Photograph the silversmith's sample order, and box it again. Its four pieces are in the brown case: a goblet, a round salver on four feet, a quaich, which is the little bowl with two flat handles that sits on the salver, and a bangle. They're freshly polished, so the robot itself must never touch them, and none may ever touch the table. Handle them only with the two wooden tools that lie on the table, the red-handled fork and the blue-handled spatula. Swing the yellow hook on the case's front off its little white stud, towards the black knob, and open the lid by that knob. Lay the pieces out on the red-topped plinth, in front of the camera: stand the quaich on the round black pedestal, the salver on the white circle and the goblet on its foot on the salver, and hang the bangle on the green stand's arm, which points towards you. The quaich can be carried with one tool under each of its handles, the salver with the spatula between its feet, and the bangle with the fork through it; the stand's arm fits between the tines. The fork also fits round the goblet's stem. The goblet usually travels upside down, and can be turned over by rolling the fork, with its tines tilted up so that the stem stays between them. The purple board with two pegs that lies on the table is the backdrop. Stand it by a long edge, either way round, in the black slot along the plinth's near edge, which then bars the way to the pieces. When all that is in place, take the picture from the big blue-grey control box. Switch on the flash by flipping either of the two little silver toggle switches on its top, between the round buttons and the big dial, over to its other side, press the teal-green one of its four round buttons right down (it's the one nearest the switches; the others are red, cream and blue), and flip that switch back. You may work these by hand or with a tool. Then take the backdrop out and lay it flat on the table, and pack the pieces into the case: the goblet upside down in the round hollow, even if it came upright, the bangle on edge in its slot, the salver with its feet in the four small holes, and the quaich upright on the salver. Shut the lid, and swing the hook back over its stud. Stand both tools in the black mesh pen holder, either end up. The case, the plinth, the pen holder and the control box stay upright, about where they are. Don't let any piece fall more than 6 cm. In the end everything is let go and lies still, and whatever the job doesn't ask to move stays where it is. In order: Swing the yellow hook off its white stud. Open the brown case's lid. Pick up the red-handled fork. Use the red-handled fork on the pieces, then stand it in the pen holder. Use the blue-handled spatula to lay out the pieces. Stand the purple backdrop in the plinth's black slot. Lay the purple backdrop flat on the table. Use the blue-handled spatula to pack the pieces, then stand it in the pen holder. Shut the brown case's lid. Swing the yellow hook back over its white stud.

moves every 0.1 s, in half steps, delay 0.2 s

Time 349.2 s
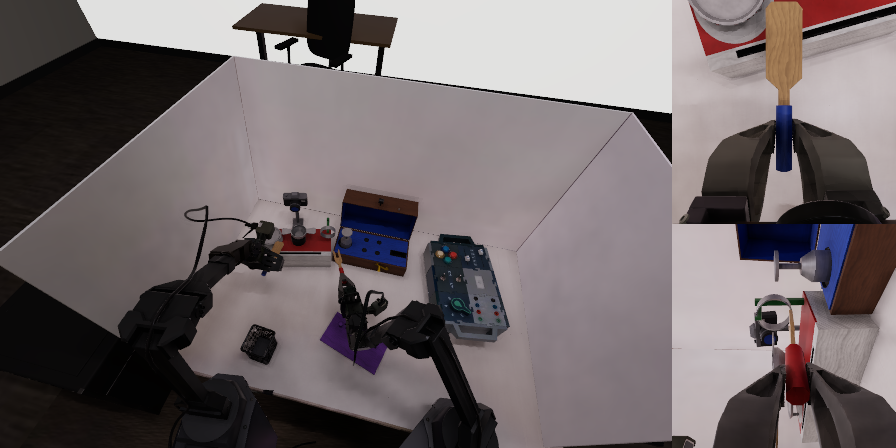C551 R508710365480508598504600492014 L448711372508596529403501524013

R451478505
R456484519503498503490
R455488521
R461500515503498500490
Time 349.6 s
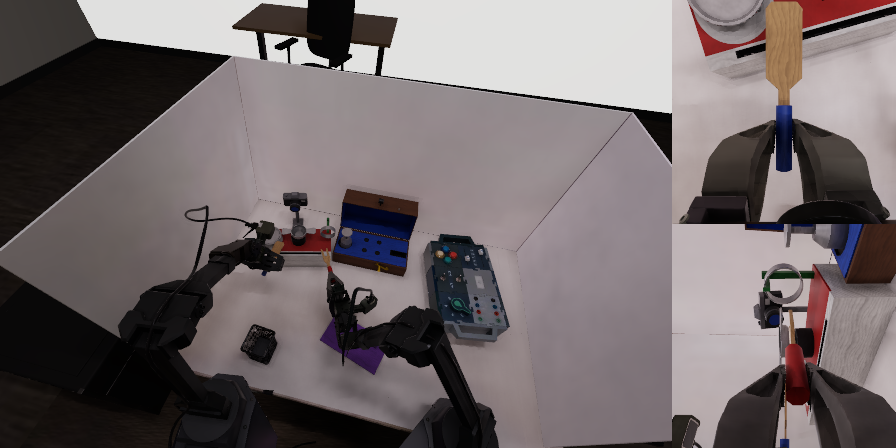C551 R499706365476508597503600493014 L448711372508596529403501524013

R469502506
R477508506
R483510509
R487512510
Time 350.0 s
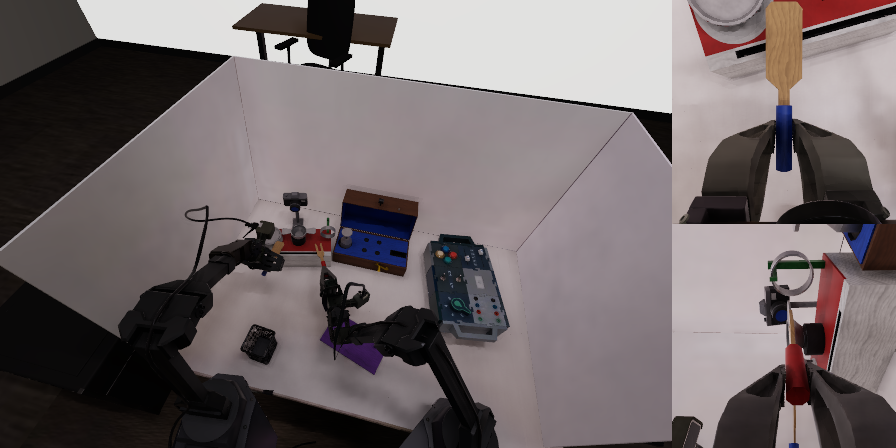C551 R494705369476506597502600494014 L448711372508596529403501524013

R487512510503498497490
R490510510
R493510513
R496506513
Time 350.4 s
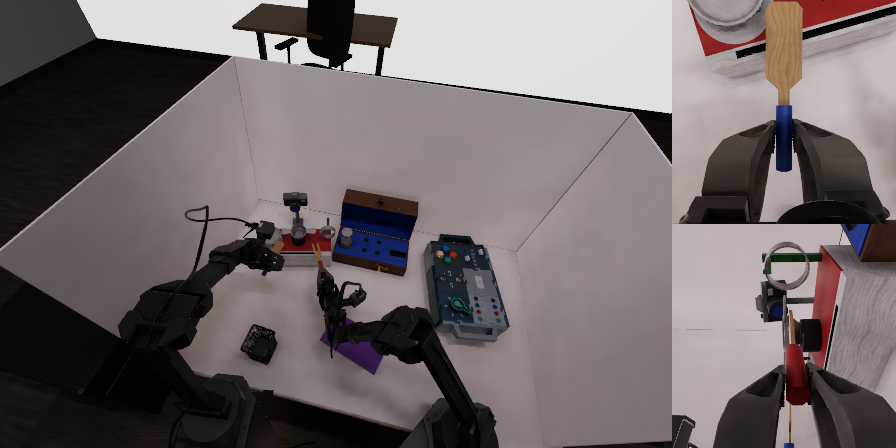C551 R492707370475506597502600495014 L448711372508596529403501524013

R497504509
R499502504
hold
hold
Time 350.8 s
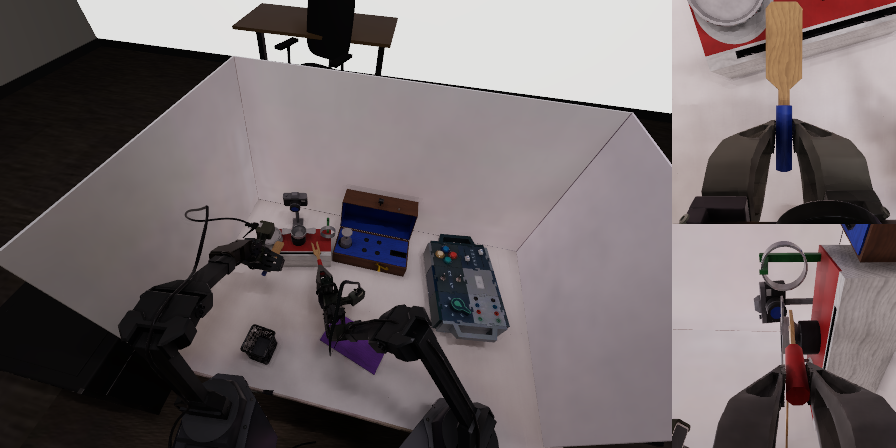C551 R491708372476505597502600495014 L448711372508596529403501524013

hold
hold
hold
hold
